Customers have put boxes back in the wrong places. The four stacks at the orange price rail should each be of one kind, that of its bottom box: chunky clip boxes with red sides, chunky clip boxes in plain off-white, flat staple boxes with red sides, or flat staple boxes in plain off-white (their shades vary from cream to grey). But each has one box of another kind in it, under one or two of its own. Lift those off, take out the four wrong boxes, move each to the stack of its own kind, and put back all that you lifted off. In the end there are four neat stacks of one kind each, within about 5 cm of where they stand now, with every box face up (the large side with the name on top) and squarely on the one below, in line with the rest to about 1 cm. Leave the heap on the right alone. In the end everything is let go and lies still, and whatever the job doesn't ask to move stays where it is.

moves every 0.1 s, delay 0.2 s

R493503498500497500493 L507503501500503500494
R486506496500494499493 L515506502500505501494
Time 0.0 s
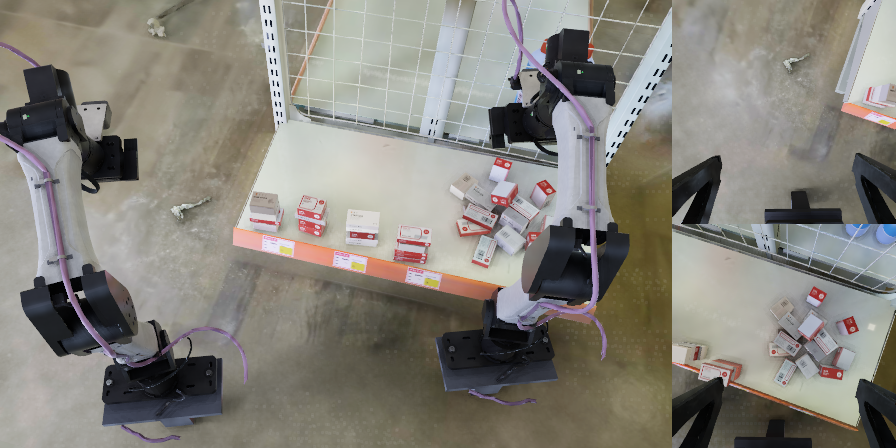C556 R575691423495589545600501509090 L398692403495590544599500510090

R469514493499484497500 L532514508500514502500
R455518493499474496500 L545517514502522504500
R445524493498461494500 L554522519502532505500
R443528494497453493500 L558525523502539505500
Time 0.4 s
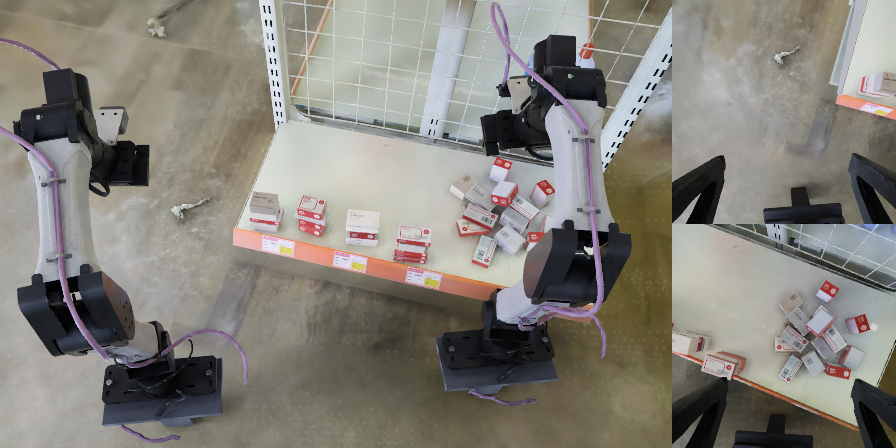C556 R569695420491591541598501518084 L405696403500591541600500500085

R440529493497447493500 L560525523502546505500
R438530492496443494500 L564528523500552505500
R437528491496444495500 L567526521501557504500
R437527490496446496500 L569523520501560504500
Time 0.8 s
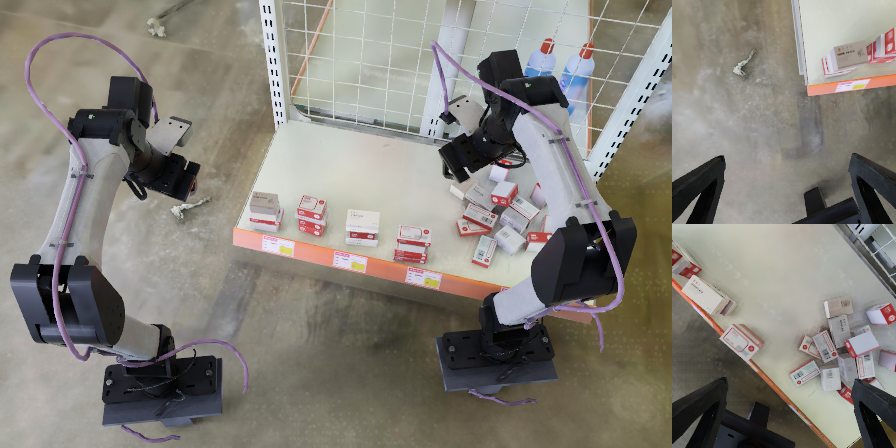C556 R551704417482594528580497560084 L425706408511593535591504459085

R441524491497455498500 L569523517501560503500
R446520493498464499500 L568521517500560502500
R461512496500477501500 L567520516500557501500
R472506498501487502500 L565520514499554500500
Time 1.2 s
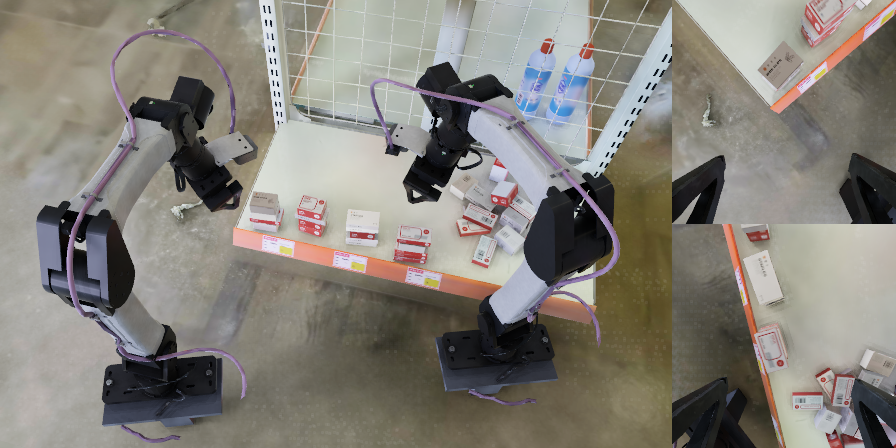C556 R532714413477597510539500592084 L445717412522596518553504415085

R484500500501495503500 L560520509497547501500
R490498499500498502500 L556520506496542501500
R494499499 L550518504495533501500
R495499498 L546518502495527500500
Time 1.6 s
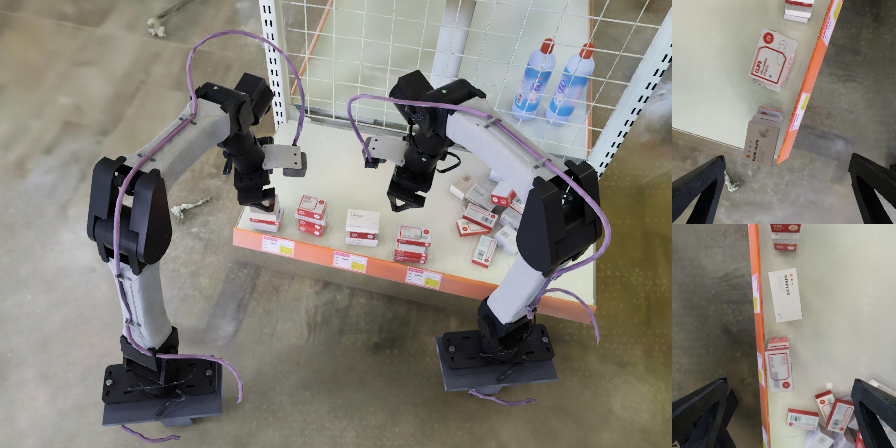C556 R525717412477597507526500596084 L465726418525597503503502400085

R495499498 L534512501495516500500
R495499498 L525506501496508499500
R495499498 L513500498497503498500
R495499498 L506497496497502498500
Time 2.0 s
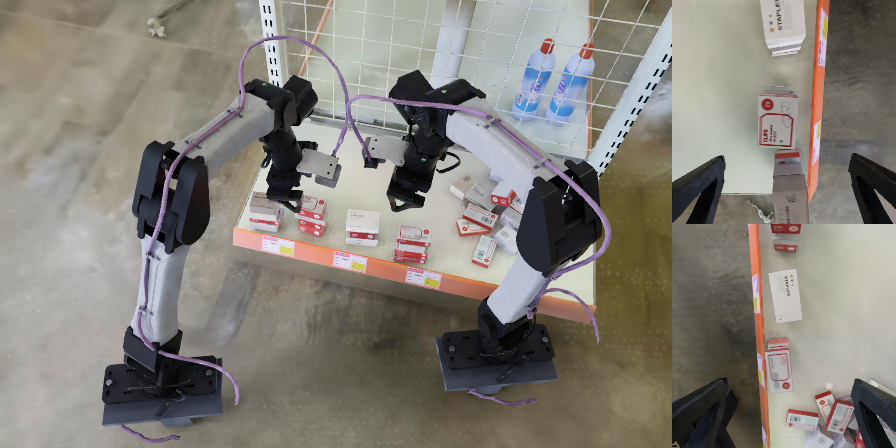C556 R525717412477597507526499596084 L480733422523597496477501403085

R495499499 L503498495497501498500
R496499499 L503498495497501498500
R497499500 L504498495497501498500
R498498500 L504498495497501498500
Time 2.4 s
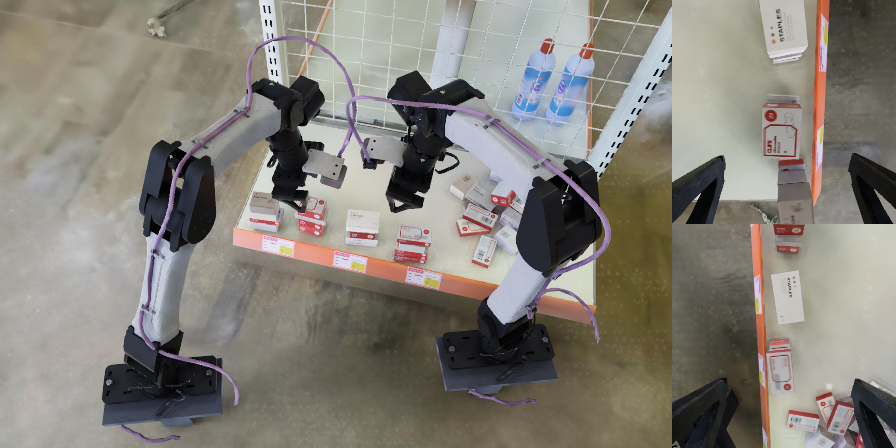C556 R524717412476597506525500597084 L481733422522597495476501403085

L503498496497501498500
L502498498
L502500499
hold
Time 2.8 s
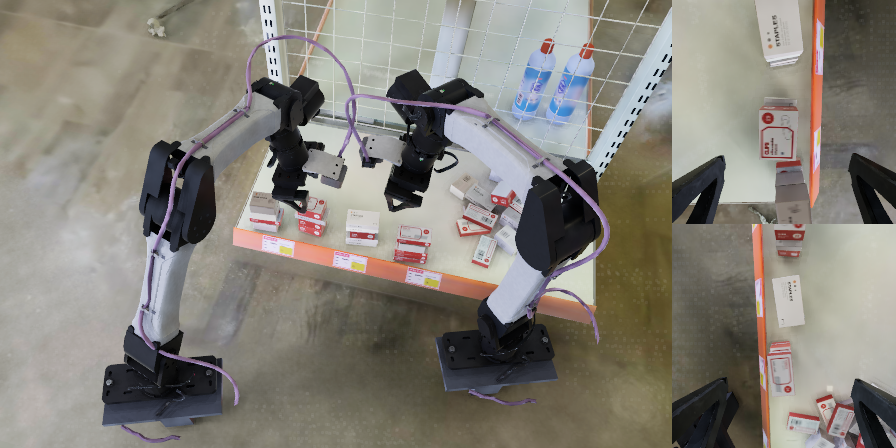C556 R523717412475597506525500597084 L482732422524597494475500403085

L500502499
hold
hold
hold
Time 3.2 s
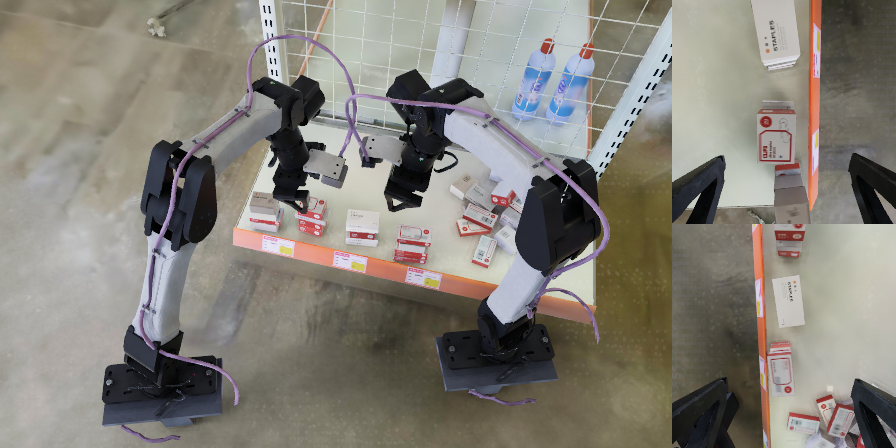C556 R523717412475597506525500597084 L482732421524597492475498403085

L499508503
L498517504500502501500
L499530509501503500500
L498543512501504500500
L500540512502503500500
L503531511503502499500
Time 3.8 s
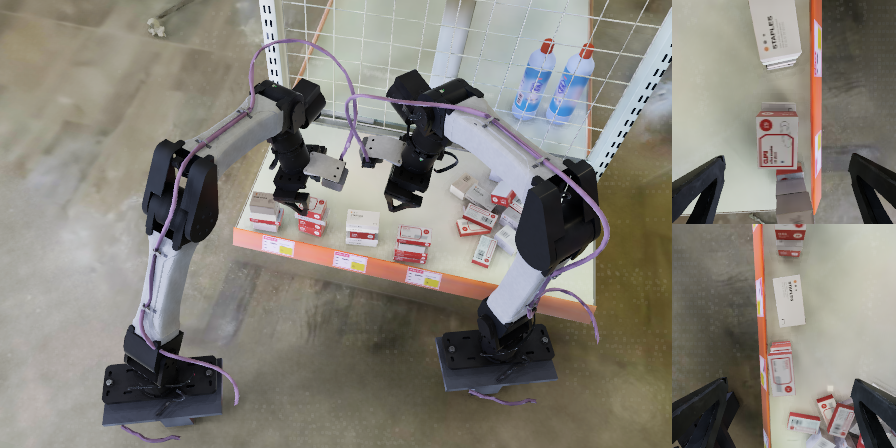C556 R523717412475597506525501597084 L482736422524597491472498404085

L503517507503501499500
L502510503
L499508499500500500480
L497507496499499501480
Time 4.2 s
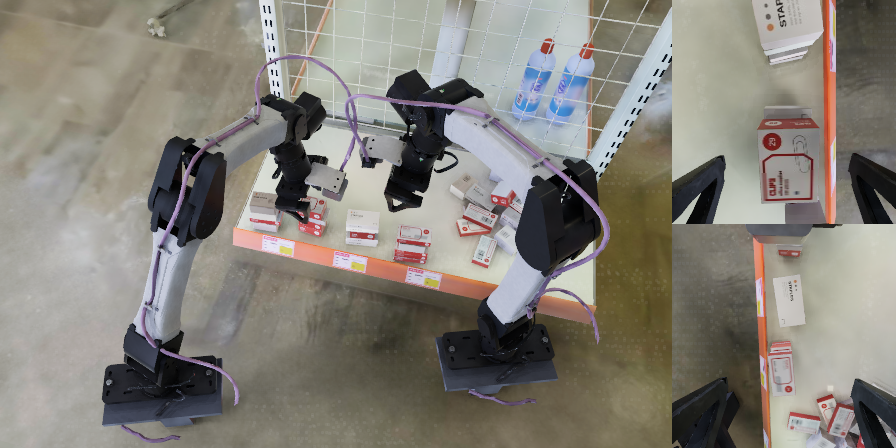C556 R523717412476597506525501597084 L483745424524597492470499404085

L497505496499499501489
L498505497
L498503498
L498503498
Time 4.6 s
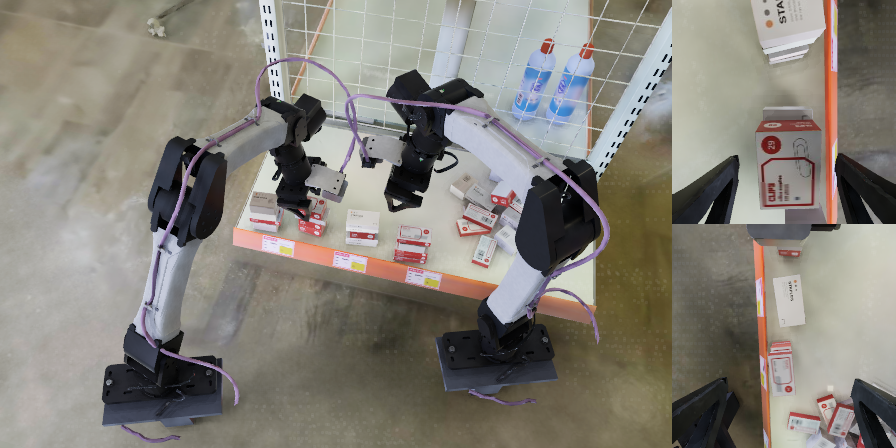C556 R523717412476597506525501597084 L483746424524597491470499404065

L499502498
hold
hold
L499498501
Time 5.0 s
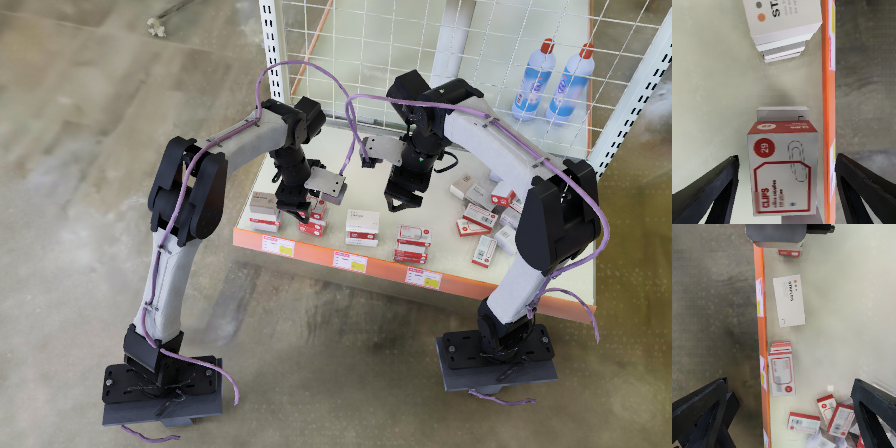C556 R523717412476597506525501597084 L482747423523597490470498405065

L499498500
L499498500
L500497500
L500497501
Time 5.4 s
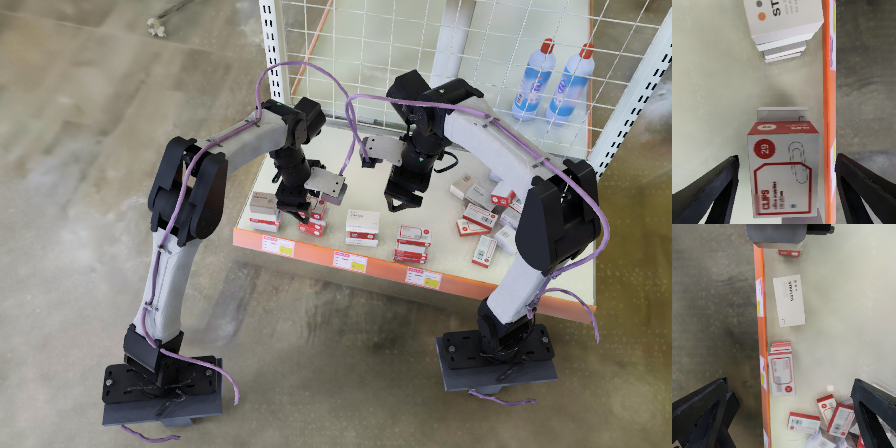C556 R523717412476597506525501597084 L482748423523597490471498404065

L500497501
L500497501
L500497501501500500471
L500497501501501500471
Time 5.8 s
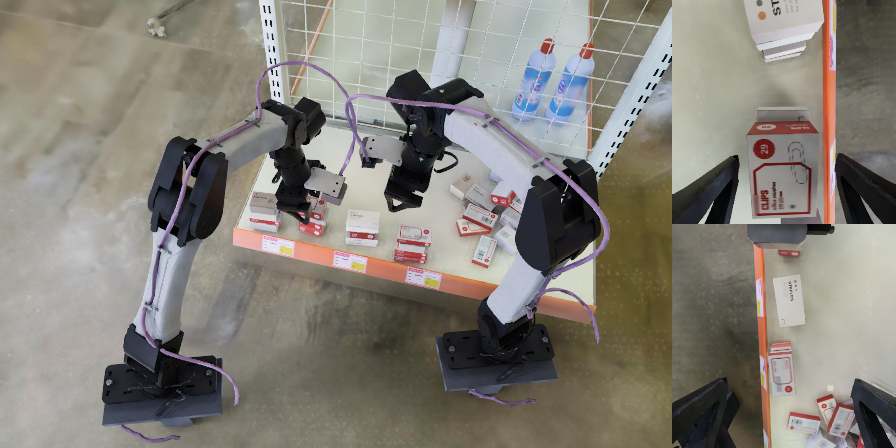C556 R523717412476597506525501597084 L482748423523597490471497404065

L500496501501501500460
L500496502501500500463
L499482503502501499466
L499468503503501499466
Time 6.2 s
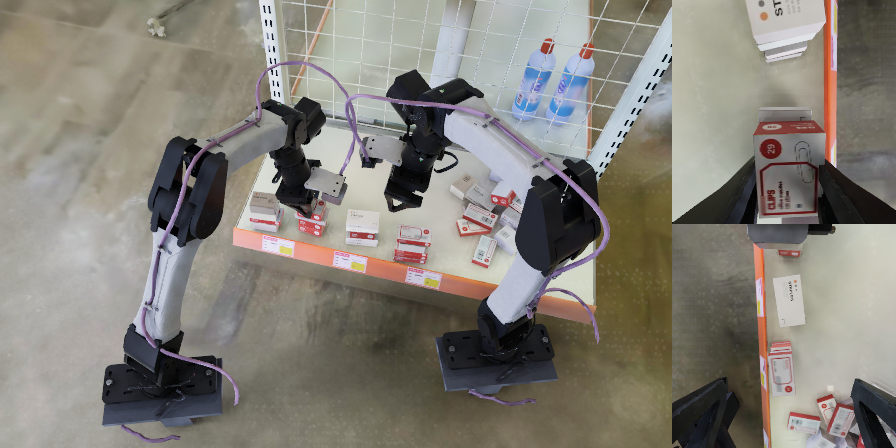C556 R523717412476597506525501597084 L482748423524597491471498404035

L483450502501502500466
L466438501499502501490
R492505504 L441443503498503501490
R483509507500501500500 L424455504496505502490
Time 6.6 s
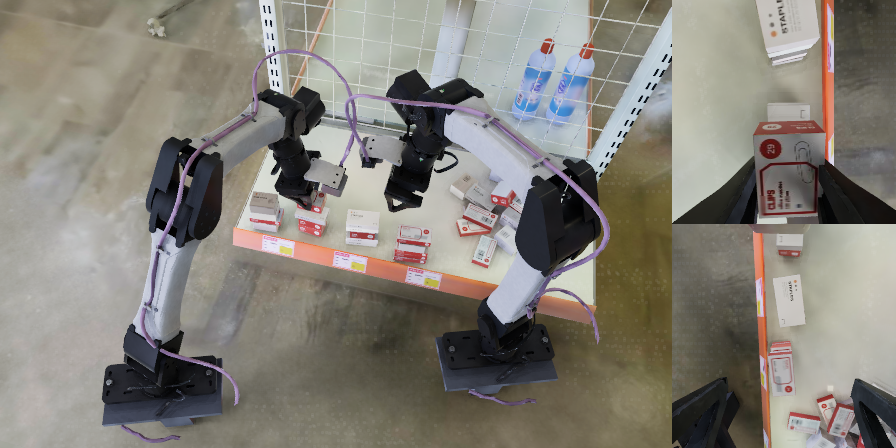C556 R523717412476597506525501597084 L482739424525597492471500404035

R460521516502503501500 L416480508496507502490
R441529525504506503500 L418499515497509501490
R427536531505507504500 L428517515498509500490
R421538536505509504500 L438527516499508500490
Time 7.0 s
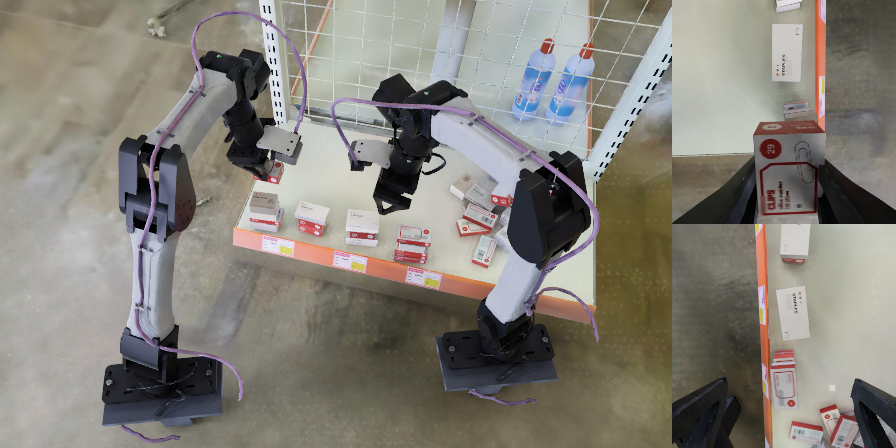C556 R516721413477597503525503597084 L458725430524597494473501404035

R427535534505509504500 L458530512498507500490
R435531530505507503500 L473531509497505500490
R457522519503504502500 L488526505496503500490
R472514512502501500500 L496521500495501500490
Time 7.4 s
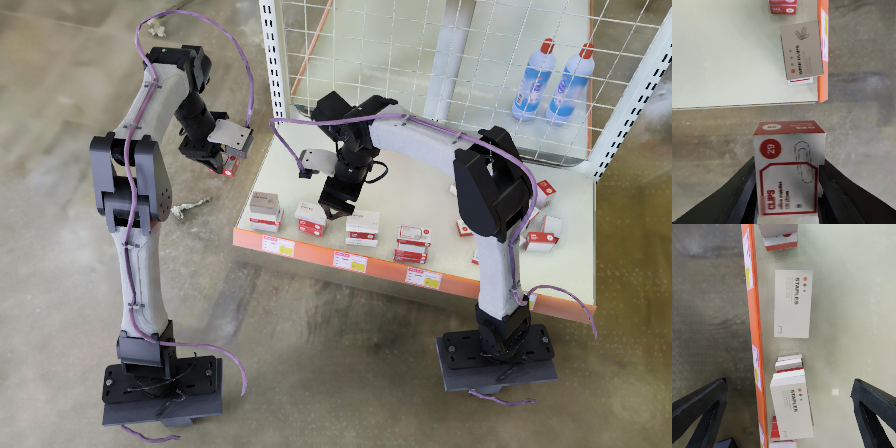C556 R492736419476597504528503596084 L437727436525597496472503404035

R488506507 L499518498494500500490
R495502506 L500518497494501500490
R500502503 L500517496494501500490
R501502503 L501517497494501500490
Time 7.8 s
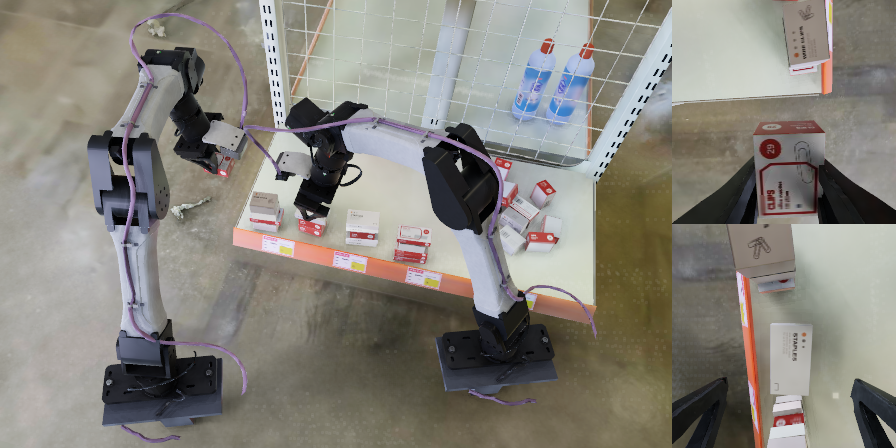C556 R483740422476597505528502596084 L435729437525597496471504404035

R501502503 L501517497494501500490
R501502503 L501515497495501500490
R501502502 L500509497496501500490
R500502502 L500503497
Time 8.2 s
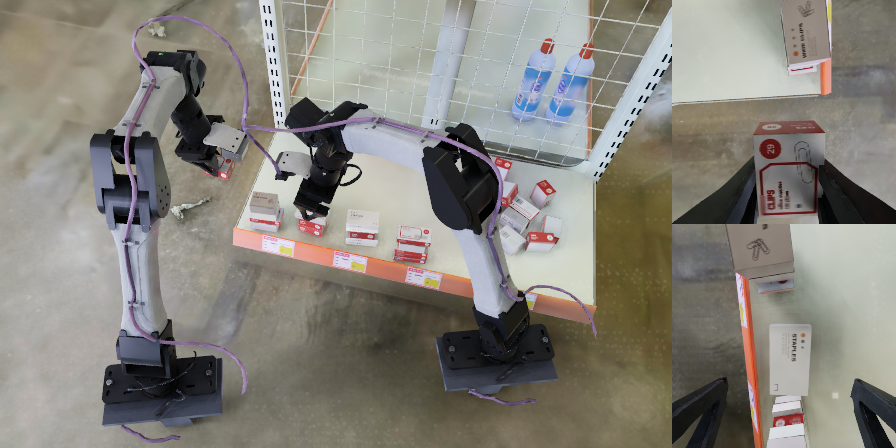C556 R483740423476597506529502596084 L435732437525597494471501404035

R500502502 L500499498
L500499498
hold
hold
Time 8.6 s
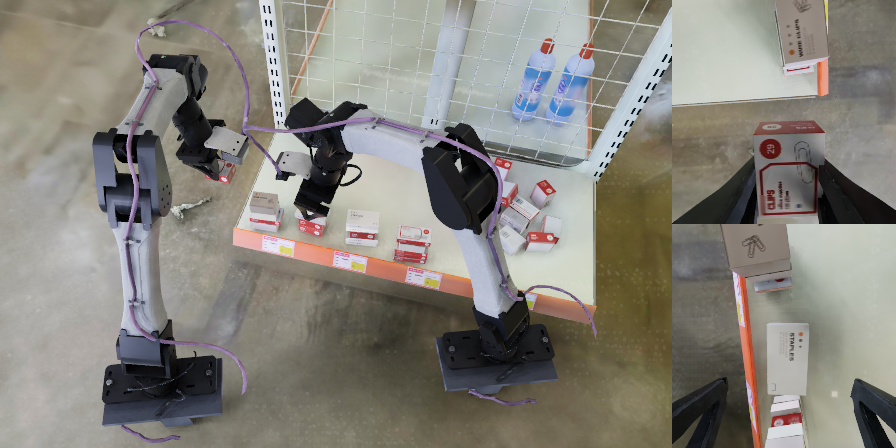C556 R483741423477597506529501596084 L435733436524597491471499404035

hold
hold
hold
hold
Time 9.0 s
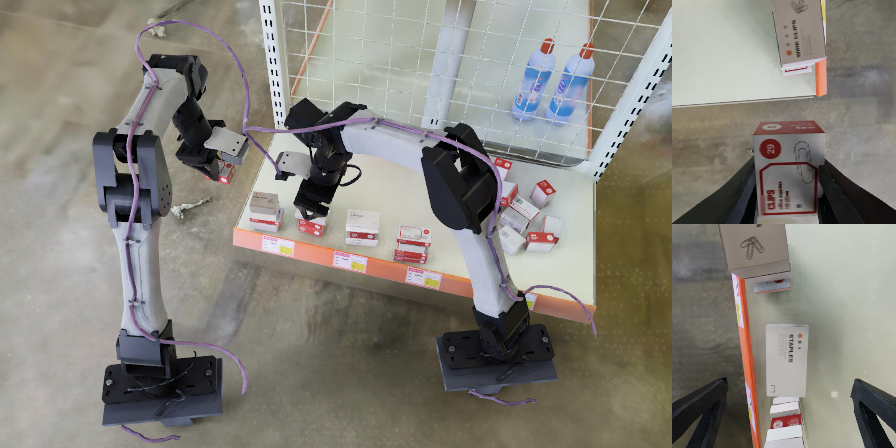C556 R483741423477597506529501596084 L435733436524597491470498404035

R499509499
R499519499500502500500
R497525500500502501500
R496528500500502501500
R495521501
R496513500
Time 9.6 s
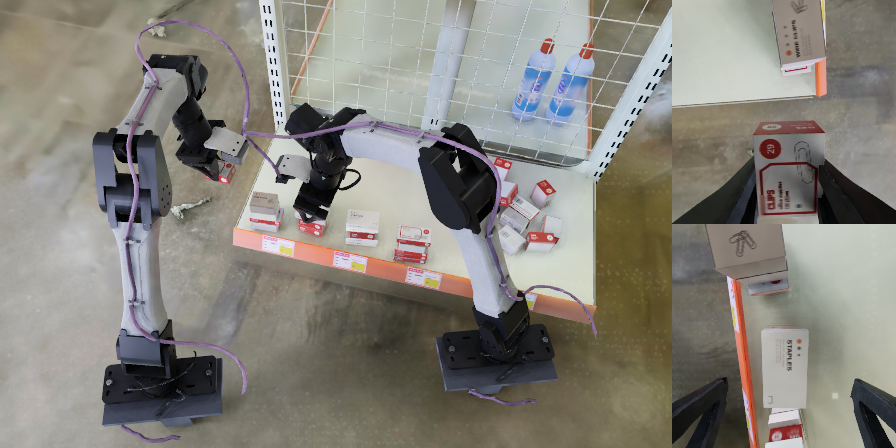C556 R483745424476597507530501595084 L435733436524597491470498404035

R499508498500499500479
R502507495499499498479
R503506494499499498489
R503506494
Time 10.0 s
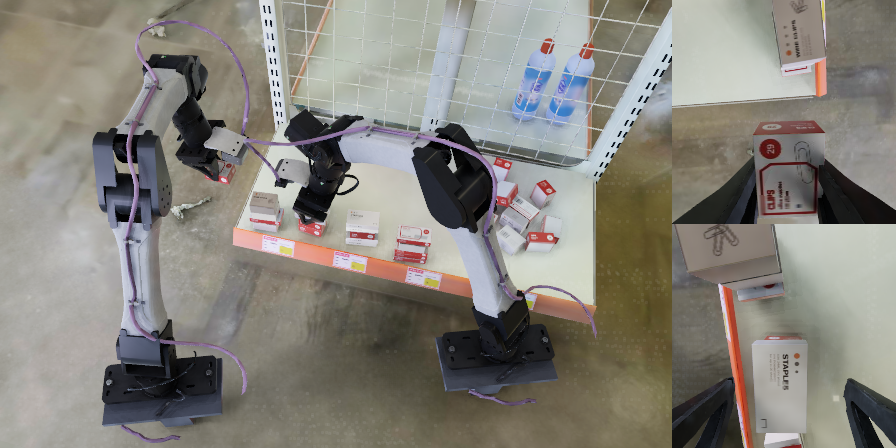C556 R482748425475596508531500595069 L435733436524597491470498404035

R503506494
R503505494
R503505494
R502504495
R501502497
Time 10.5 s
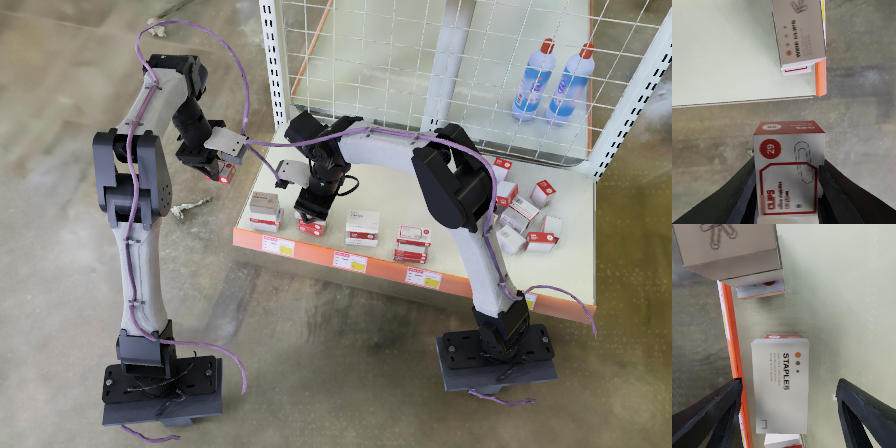C556 R482749424476597508531500595063 L435733436524597491470498404034

hold
hold
hold
hold
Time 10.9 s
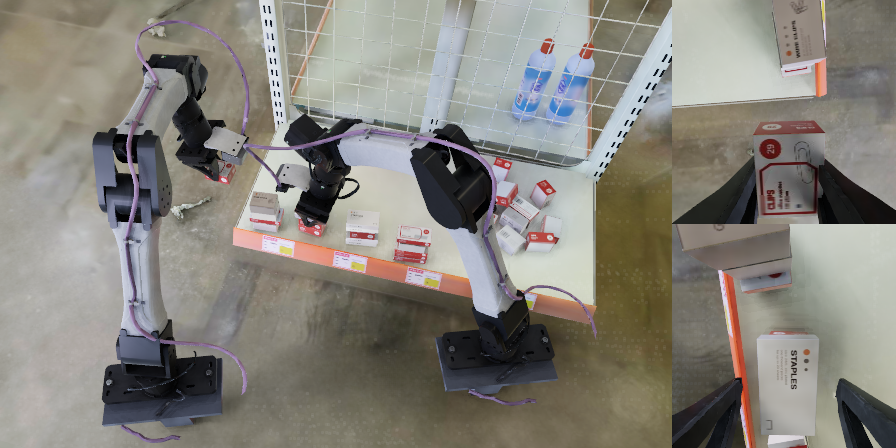C556 R482750423477597507531501595063 L435733436524597491470498404034

R500499500500500500472
R500498500500500500472
R500498500500500500460
R499497501500500500463
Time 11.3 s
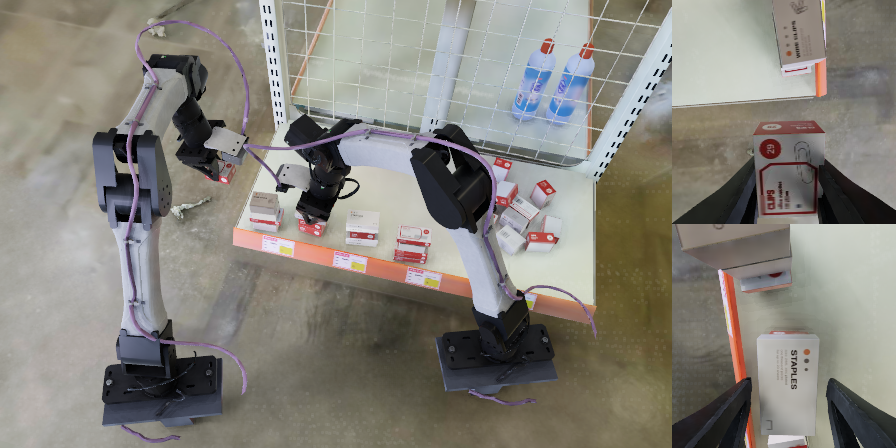C556 R482750423477597507531501595037 L435733436524596491470498404034

R499485501501500501465
R499472502501500502465
R513454498500499501465
R525437495500498500490
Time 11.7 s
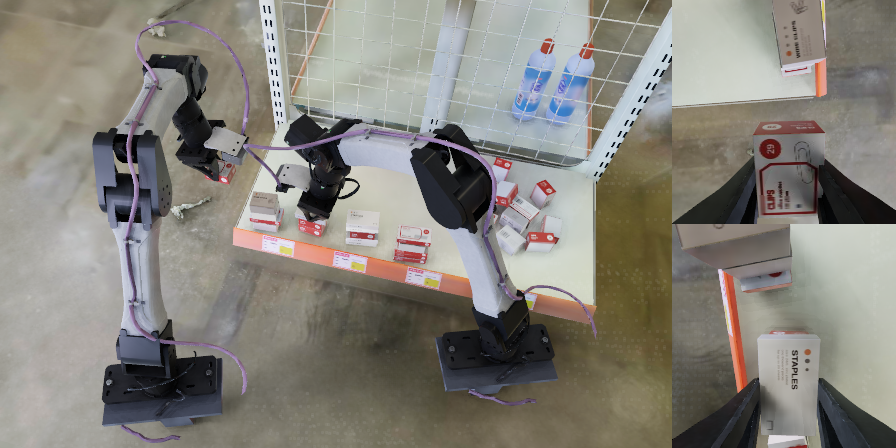C556 R483750423477597507531501595036 L435733436524596491470498404034

R545434488500493500490
R558438484499489501490
R569461482500485502490
R573484479500482502490
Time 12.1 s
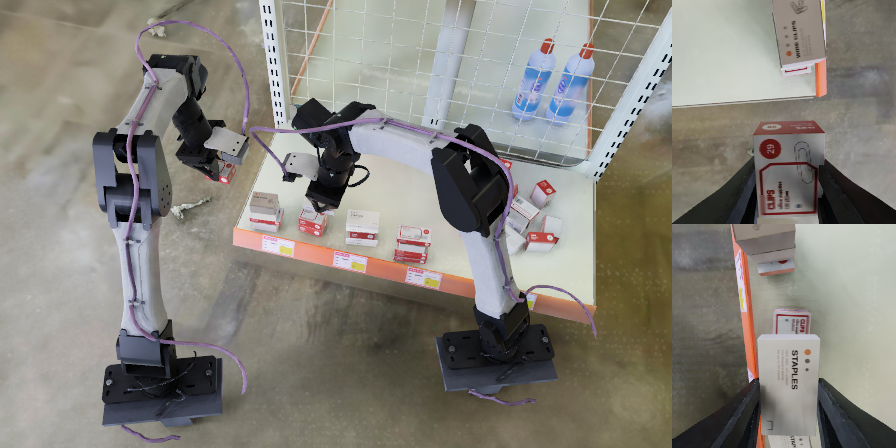C556 R489736421477597507528500596036 L435733436524596491470498404034

R563505482500482502490
R548512489502484504490
R529513493501490504490
R517513494500496503490
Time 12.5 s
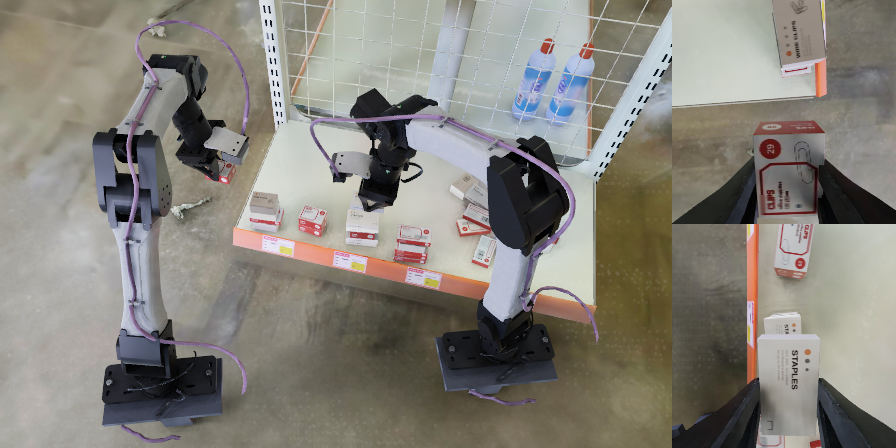C556 R513732416478597503517500599036 L435733436524596491470498404034

R505504498501498503490
R500497501501499504490
R498492503502499504490
R498491502501500504490
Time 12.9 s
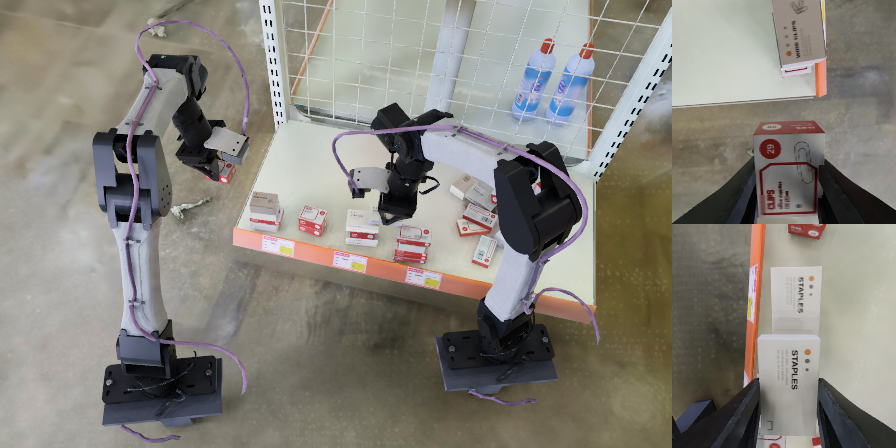C556 R520738413479598501512502599036 L435733436524596491470498404034

R499491502501500504490
R499491501501500504490
R499492501501500504490
R498494501
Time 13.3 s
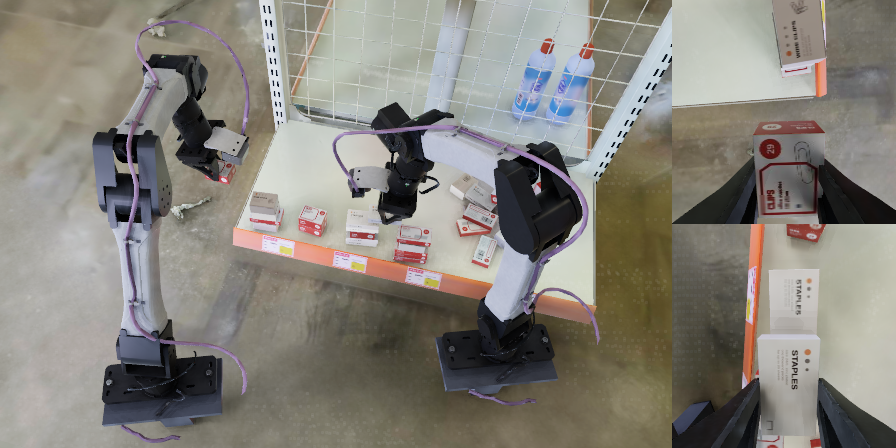C556 R520738414478597501512502599036 L435733436524596491470498404034

R499497500
hold
hold
hold
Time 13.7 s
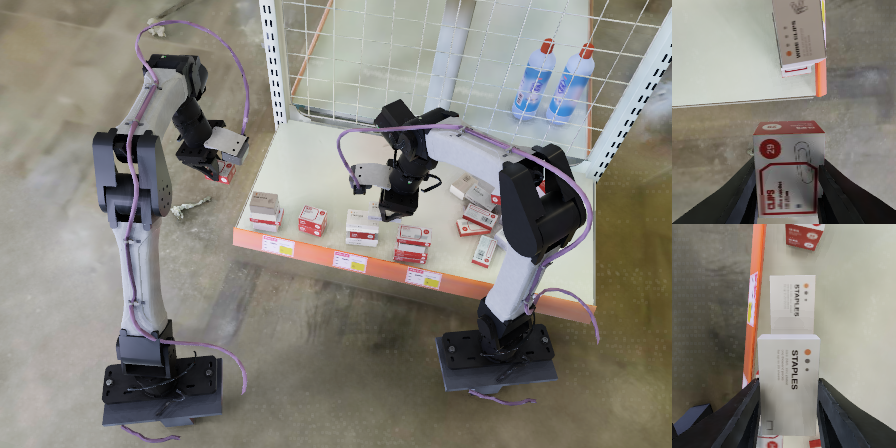C556 R520736414475597502512501599036 L435733436524596491470498404034

R491500502
R483500504500500499490
R471504506
R463511507499502499490
R473520504499503498490
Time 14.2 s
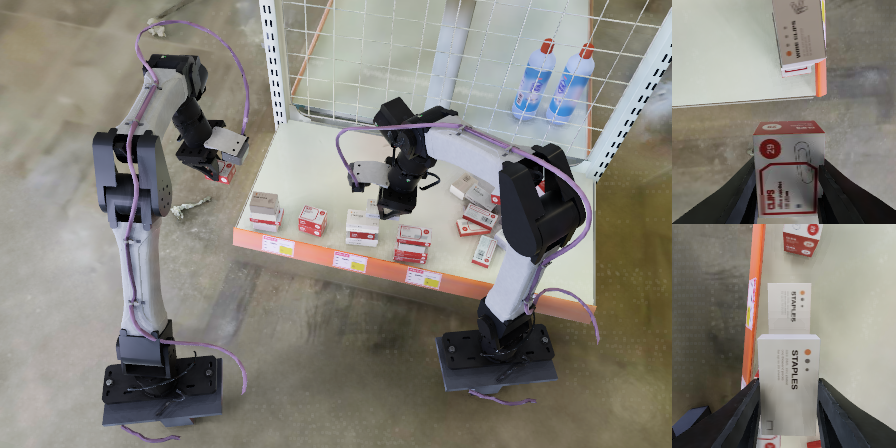C556 R517735415474596503511500599036 L435733436524596491470498404034

R485522504500504498490
R495517504501503498490
R499516502
R501515500499501497490
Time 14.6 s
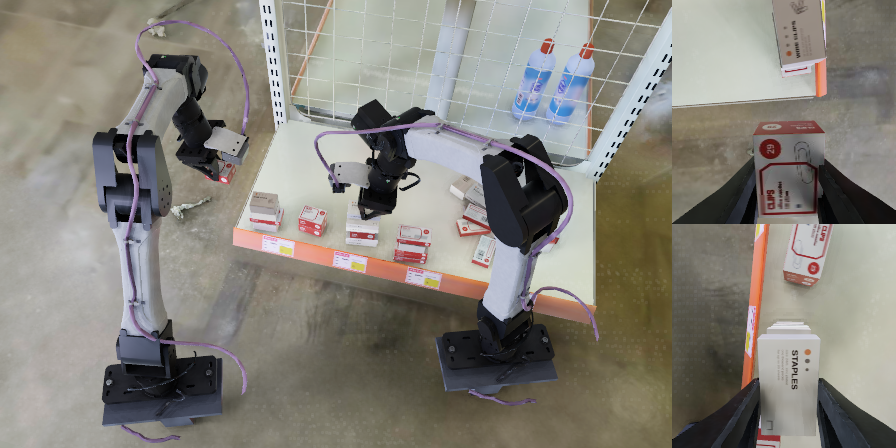C556 R509738416472596502511501599036 L435733436524596491470498404034

R502514499498501496490
R502513498498501496490
R503513497498501496490
R503512498498501496490
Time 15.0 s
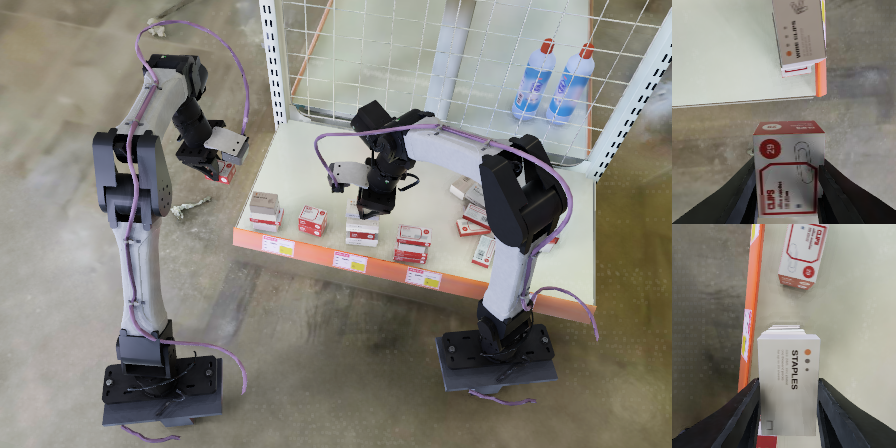C556 R509739417472596503511500599036 L435733436524596491470498404034

R503512498498501496490
R502511498498501496490
R502508498499501497490
R501504498500501499528
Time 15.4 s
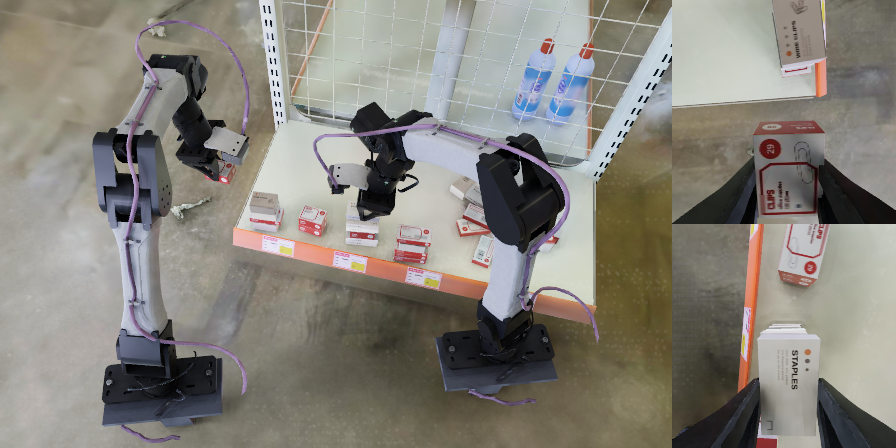C556 R509740417473596502511501599036 L435733436524596491470498404034

R500501498500500500528
R499506500501500500525
R498512501
R497517502
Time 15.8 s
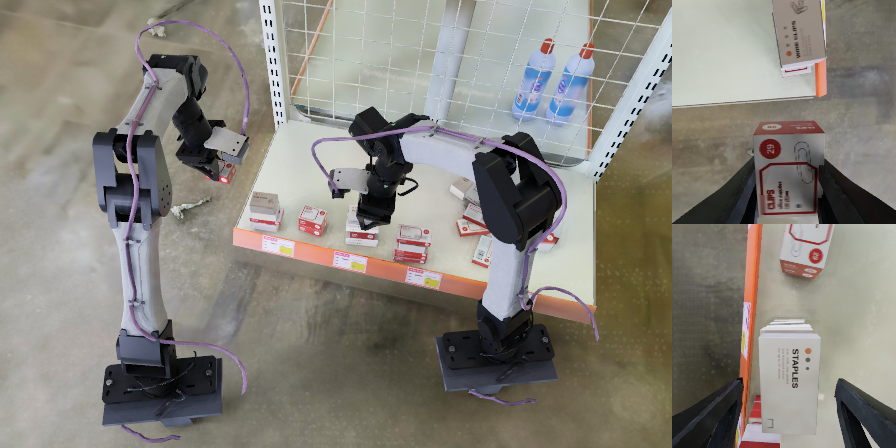C556 R510743416475597502512501599062 L435733436524596491470498404034

R496518504501500501500
R496514505
R497509503
R499504501
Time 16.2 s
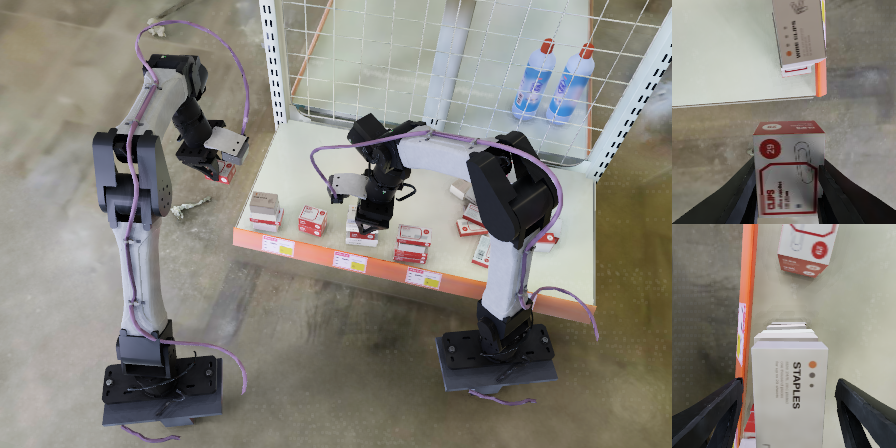C556 R509747416476597502512501599062 L435733436524596491470498404034

R500503500500500500500
R501502499
R501502499
R501502499
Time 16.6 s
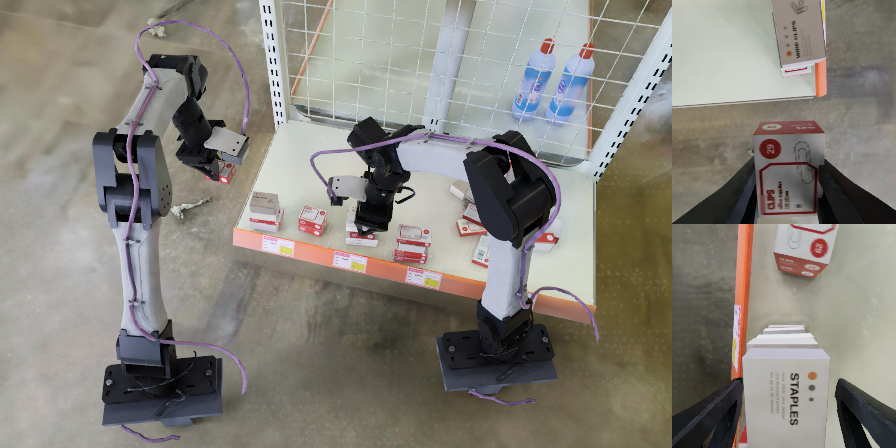C556 R509749417475597503512500599062 L435733436524596491470498404034

R501502499
R501502499499500500494
R501501499499500500494
R501501499499500500474
R501501499499500500478
R501501499499500500460 L510496499502500500490
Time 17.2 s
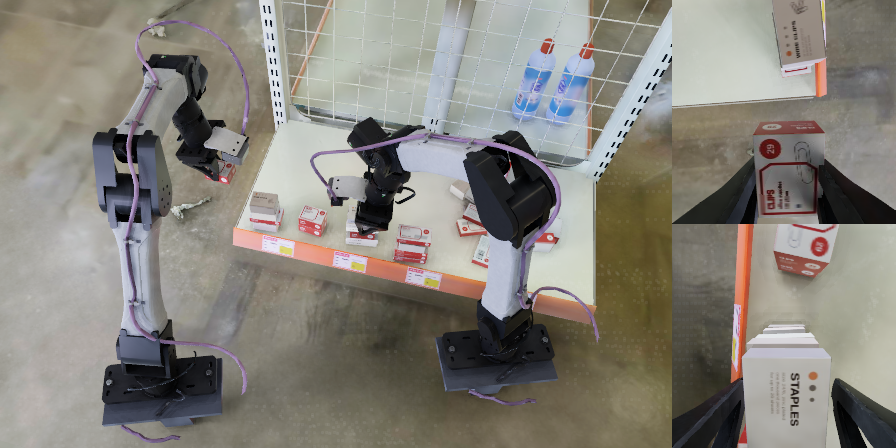C556 R509749417475597503512500599052 L435733436524596491470498404034

R501501499499500500463 L519493497
R500488499500500500464 L540492492503498500490
R500475500500500501464 L557494486501497500490
R509460497499500500464 L570500482500495499490
